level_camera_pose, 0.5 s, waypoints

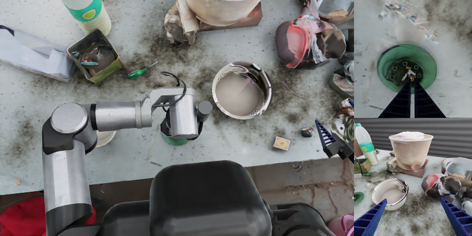R 410 769 151, -46 26 85, 88 -1 48, 103. L 14 1008 133, 0 100 0, 99 0 11, 8. Camera 1026, 0 98 18, 100 0 0
R603692288454526585588499548103 L503752283500600500599500511008

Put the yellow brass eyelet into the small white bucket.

L503752283500600500599500511000
